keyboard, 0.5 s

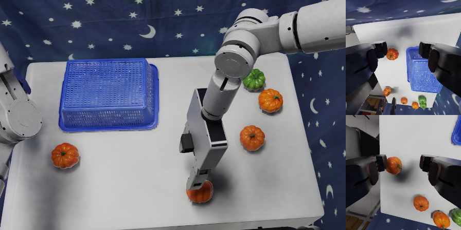R 46 890 225, -13 98 -15, -13 14 98, 101. L -446 822 385, 6 99 -13, 7 12 99, 101. Camera 1018, 0 92 40, 100 0 0

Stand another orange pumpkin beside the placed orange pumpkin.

R> d13 s15 k12 e33 l11
